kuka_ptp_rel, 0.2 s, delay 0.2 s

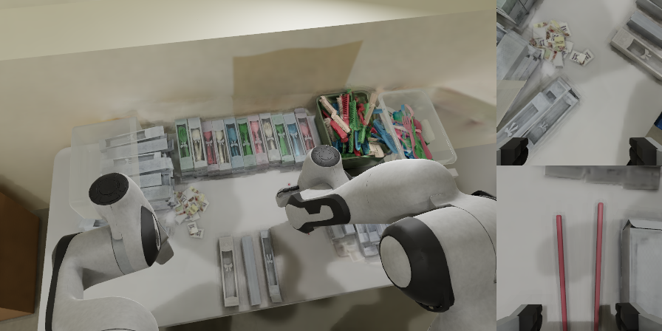R joints 7 25 9 -134 -11 159 53, 487 -161 56, 0 -1 -100, 28 -96 1, 57. L joints 32 -38 -45 -167 -36 132 110, 317 269 213, 1 0 -100, -71 -70 0, 77. Camera 71 30 1062, 47 -1 -88, 3 -100 2

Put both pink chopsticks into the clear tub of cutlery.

R: PTP_REL {A1 0.57, A2 1.09, A3 -0.55, A4 0.33, A5 0.16, A6 0.79, A7 -0.06}
L: GRIP(78.0)
